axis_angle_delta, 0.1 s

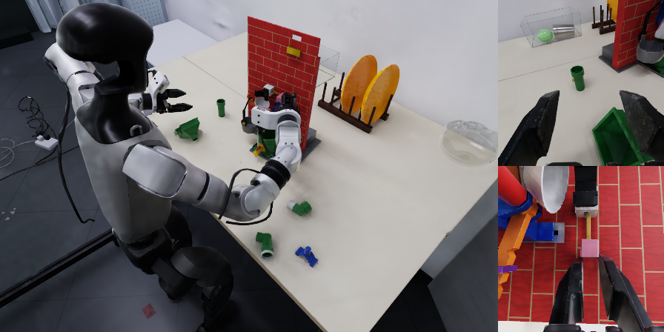R 425 -31 186, 68 73 -2, 2 1 100, 13. L 261 231 119, 95 -19 -26, -23 -96 -13, 60. Camera -118 -534 683, 44 54 -72, 77 -64 0

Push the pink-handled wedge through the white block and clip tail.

right position: 0.0 -0.2 -0.2; rotation: -0.69 -0.49 0.54 0.4; gripper: 0.0
left position: 0.0 0.0 0.0; rotation: 0.24 -0.93 -0.28 0.1; gripper: 6.0
